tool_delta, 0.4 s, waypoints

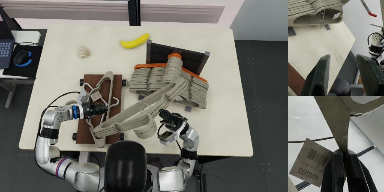R 59 714 234, -70 -63 35, 52 -78 -36, 4. L -162 860 293, 93 28 24, 37 -70 -61, 35. Camera 1102, 0 93 38, 100 0 0

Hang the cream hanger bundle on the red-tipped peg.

R510547433499464505496 L491446517547508512501
